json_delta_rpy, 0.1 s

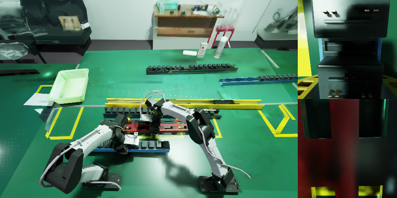R 331 41 28, -4 21 -98, 100 1 -4, 85. L 178 198 60, 0 -26 -97, -100 -1 0, 53. Camera -129 51 876, 64 2 -77, 3 -100 -1

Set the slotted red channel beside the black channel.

{"right": {"rotation": {"roll": -0.1, "pitch": -0.1, "yaw": 0.0}, "grip": 0.47}, "left": {"grip": 0.13}}
